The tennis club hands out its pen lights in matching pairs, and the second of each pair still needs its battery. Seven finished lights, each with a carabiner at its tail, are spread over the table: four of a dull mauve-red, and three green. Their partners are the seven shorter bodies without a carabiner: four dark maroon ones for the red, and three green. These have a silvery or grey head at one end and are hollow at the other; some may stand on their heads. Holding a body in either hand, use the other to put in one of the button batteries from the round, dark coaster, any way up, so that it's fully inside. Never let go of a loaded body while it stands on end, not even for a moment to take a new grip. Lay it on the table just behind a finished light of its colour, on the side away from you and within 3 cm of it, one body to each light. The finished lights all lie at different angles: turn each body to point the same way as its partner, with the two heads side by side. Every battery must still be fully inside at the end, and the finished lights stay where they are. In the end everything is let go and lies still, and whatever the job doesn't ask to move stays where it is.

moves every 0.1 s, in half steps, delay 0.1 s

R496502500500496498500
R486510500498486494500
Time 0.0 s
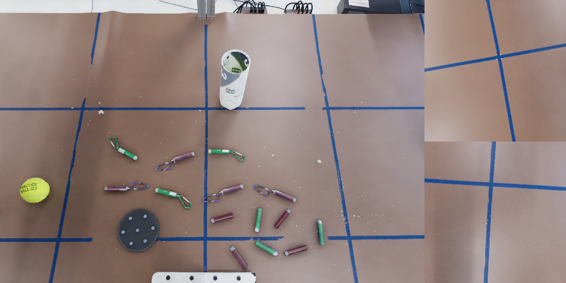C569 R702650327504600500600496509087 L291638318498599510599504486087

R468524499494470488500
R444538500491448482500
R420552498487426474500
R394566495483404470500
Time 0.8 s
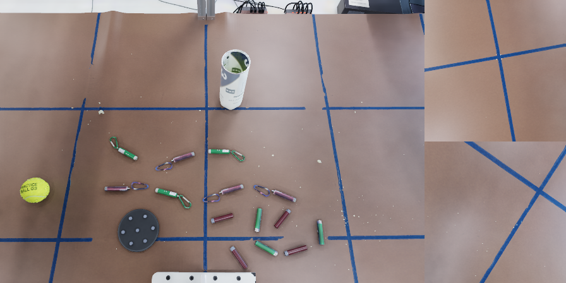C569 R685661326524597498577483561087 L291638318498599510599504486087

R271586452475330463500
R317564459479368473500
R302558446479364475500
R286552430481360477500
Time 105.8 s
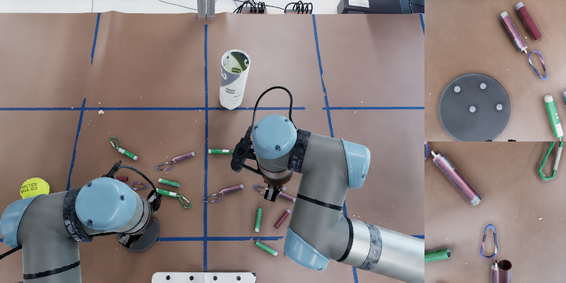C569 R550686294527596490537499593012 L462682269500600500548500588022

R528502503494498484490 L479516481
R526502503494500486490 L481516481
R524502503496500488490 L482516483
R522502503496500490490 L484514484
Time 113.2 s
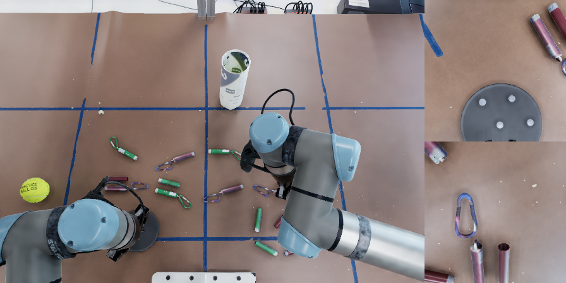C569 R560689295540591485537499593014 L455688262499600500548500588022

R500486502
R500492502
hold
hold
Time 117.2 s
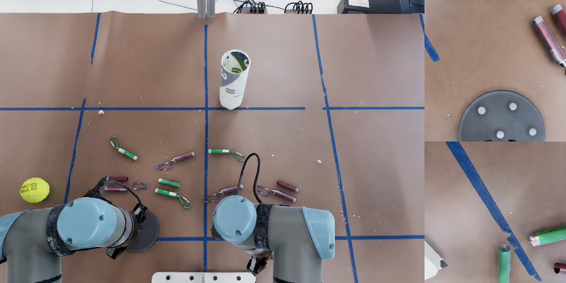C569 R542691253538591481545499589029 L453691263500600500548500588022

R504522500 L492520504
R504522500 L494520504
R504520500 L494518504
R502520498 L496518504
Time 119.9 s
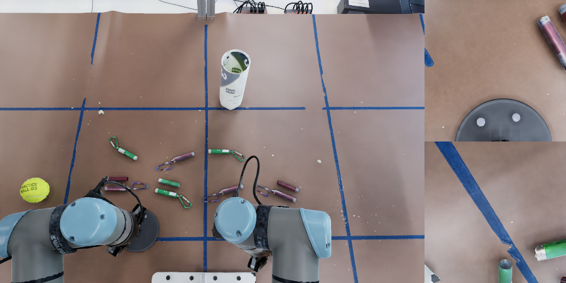C569 R543695253538591481545499589011 L452695264499600500548500588007

R498450500 L502452502
R498460502 L500462502
R496470502 L500472502
R496482502 L500482502
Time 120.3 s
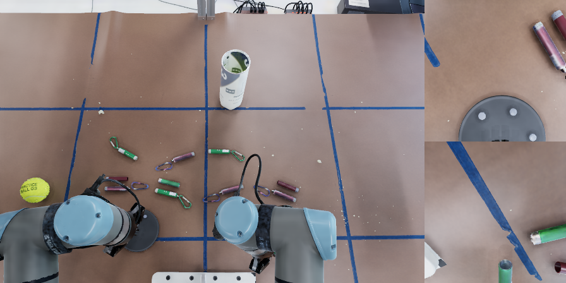C569 R543690252538591481545499589011 L452690264499600500548500588007

R496488502 L500490500
R496492504 L502494500
R496494504 L502496500
R498494504
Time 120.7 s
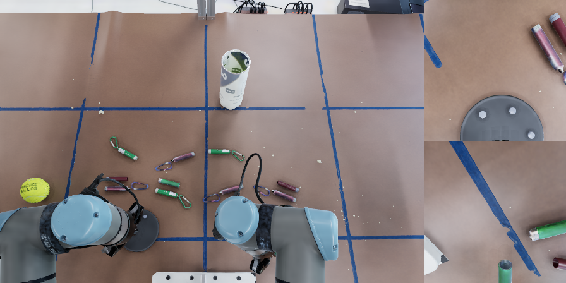C569 R543689252538591481545499589011 L452688264500600500548500588007

R498496502
hold
hold
hold
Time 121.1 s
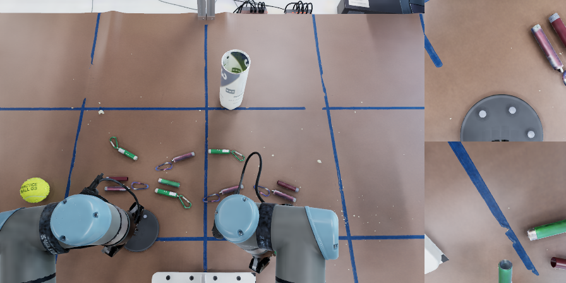C569 R543688253538591481545500589011 L452688264500600500548500588007

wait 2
R490500504 L506494504
R480498509 L512488508
R468498513502500504490 L518480509
R462498517502498506490 L522476511
R459496519504498510490 L524474511
R457496521506498512490 L524472511500498500492
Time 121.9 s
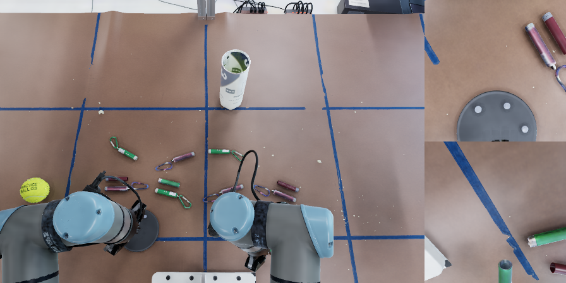C569 R539688254536592482545500589012 L454686265500600500548500588007

R455496521508498516490 L524472511
R455496521511498518490 L526472511500496500492
R455496521511496522490 L526472511
R453494521513496524490 L526472511500494500492
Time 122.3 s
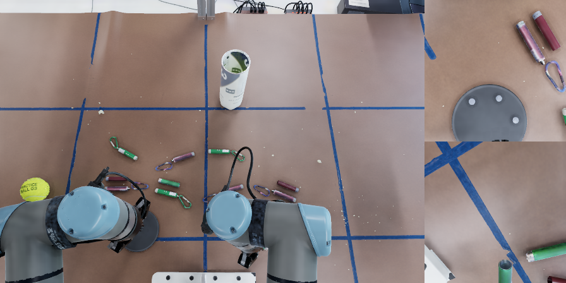C569 R534687256531594485544500590012 L457683267500600500548500588007

R455494521513496528490 L526472511500494500492
R455494519513496530490 L526470511500494500492
R454494517515494532490 L526470511500494500492
R454494517515494534490 L526470511500494500492
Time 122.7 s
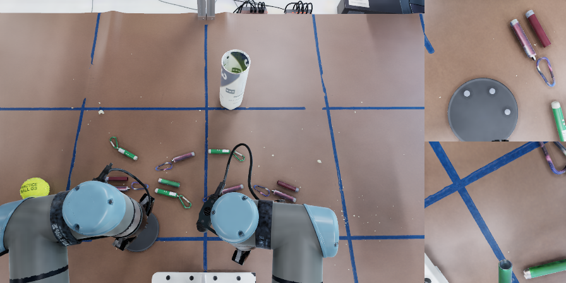C569 R528687259521597491543500590012 L460680268500600500546500589007

R454492517517494536490 L524470511500492500492
R455492519517494536490 L524472511500492500492
R453492519517494538490 L524472511500492500492
R453492519517494540490 L526472511500492500492
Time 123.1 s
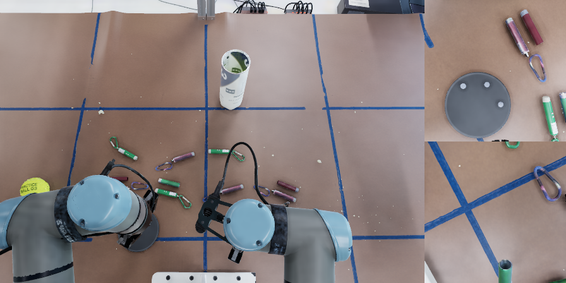C569 R523686262507600498540500592012 L463676269500600500543500590007

R452492517517494542490 L526470509500492500492
R452490517517494542490 L526470509500492500492
R454490517517494544490 L526470509500492500492
R454488517517494544490 L524470511500492500492
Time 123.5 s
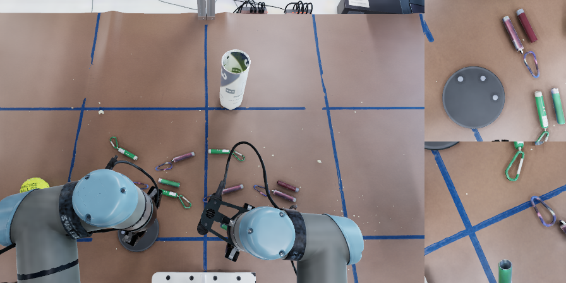C569 R517685264490599505538499592011 L466673271500600500540500592007

R454488517517492546490 L524470511500492500492
R454490517517492546490 L524470511500492500492
R456490517517492546490 L526470509500492500492
R456490517517494544490 L526470509500492500492
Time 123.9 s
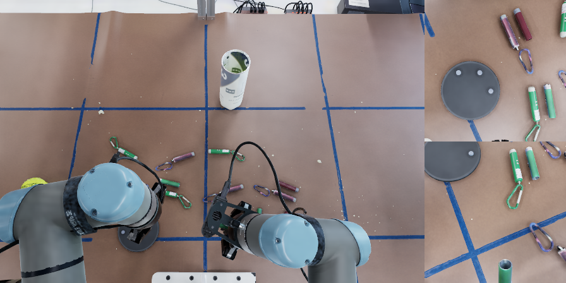C569 R510683267468594512535500594012 L470669272500600500537500593007

R456490517515494544490 L526470509500492500492
R456488517515494544490 L524470509500492500492
R456488517515494544490 L524470509500492500492
R456488517515494544490 L524470509500492500492
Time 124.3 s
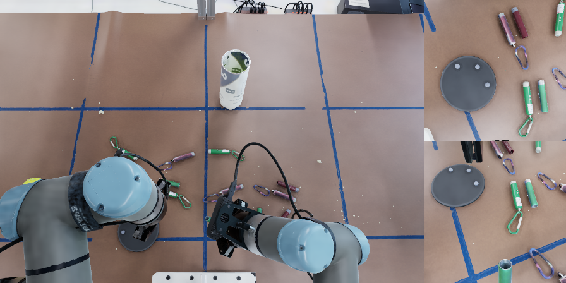C569 R505681269453587517533500594012 L472665273500600500534500594007

R458486517515494542490 L524470509500492500492
R458486517513494542490 L524470509500492500492
R458486517513494540490 L524470509500492500492
R458486517511494540490 L524470509500492500492
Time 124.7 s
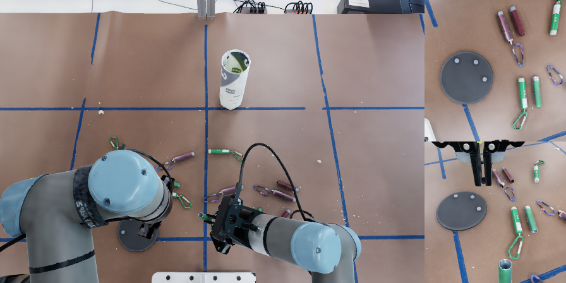C569 R499679272436574521530500595011 L476661274500600500531500595007

R456482517511494538490 L524470509500494500492
R459482519511494538490 L524470509500494500492
R459480519511494534490 L524470509500494500492
R461480519509496532490 L522470509500494500492
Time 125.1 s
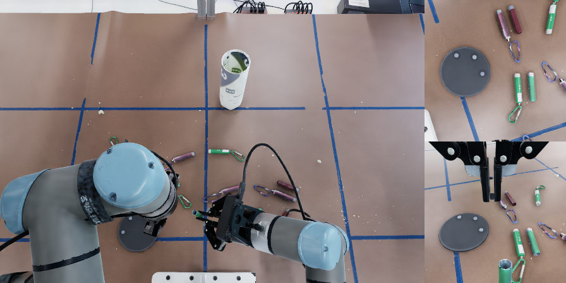C569 R494677274425562522528500596012 L479658275500600500528500596007

R470484515507496524490 L518478507
R470482515507498522490 L518478505
R470482515507498520490 L518476505498496500492
R468478515507498520490 L520474505
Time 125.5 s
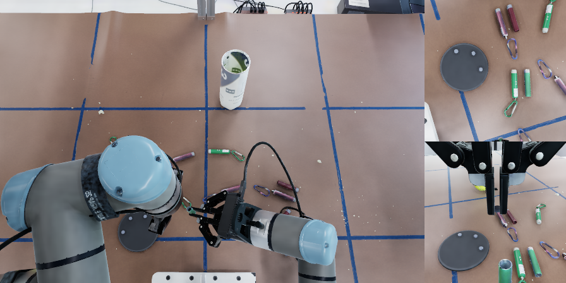C569 R490674275418553522526500596012 L481654276500600500526500596007

R466474515507498520490 L520472505500496502492
R468470515505498518490 L520470505
R470466515504498516490 L520468505
R474464513502498512490 L520466503
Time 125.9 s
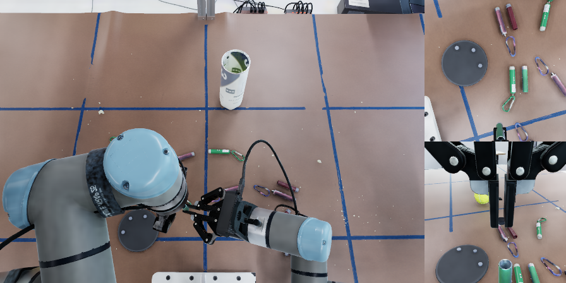C569 R486671277414546523526500597012 L484651277500600500525500597007

R480460511502498510490 L518466503500498500492
R486470506502498506490 L514474502
R492478504 L508482502
R494484502 L506490500
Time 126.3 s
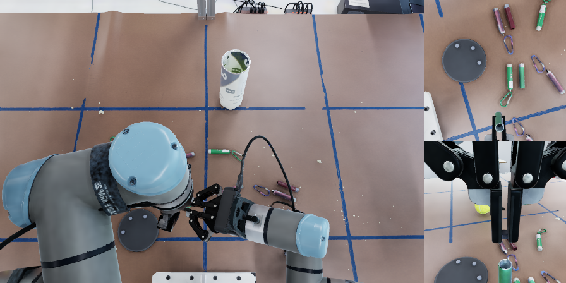C569 R484668278413543523525500597011 L486648277499600500525500597007

R498492502 L502494500
R498496500
hold
hold
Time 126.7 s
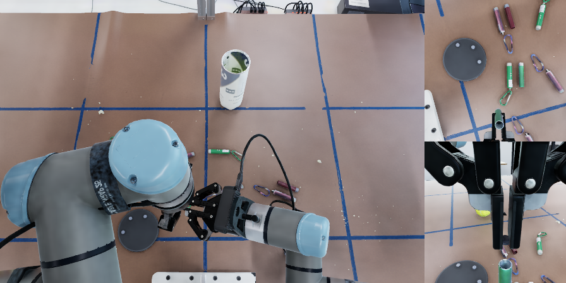C569 R483666278412542522524499597012 L486647277500600500524500597007

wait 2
L496506502
L490512504
L488514504
L486520504
L486520504
L488522504
L490520504
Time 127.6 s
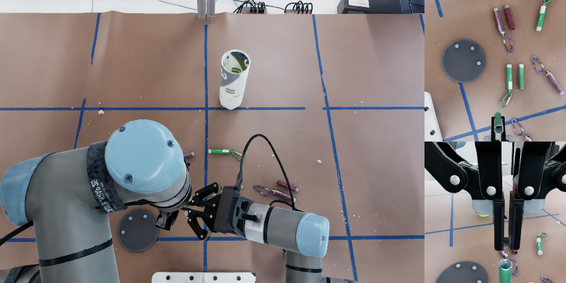C569 R483666278412542522524499597012 L485648278500600500524500597007

L492520504
L492520502
L494518502
L494518502
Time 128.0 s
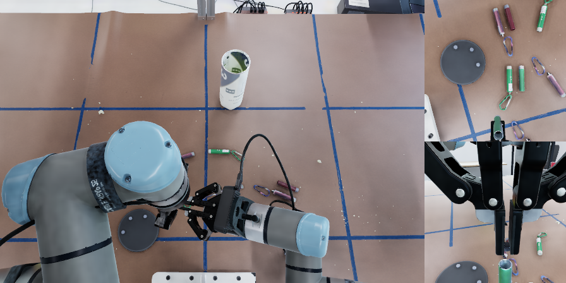C569 R483666278412542523525499597012 L484650278500600500524500597007

L494516502
L496516500
L496514500
L496512500
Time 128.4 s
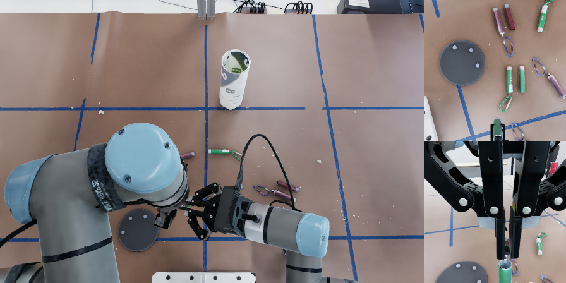C569 R483666278412542522525499597012 L484652279500600500524500597007

L496512500
L498512500
L498512500
L498512498
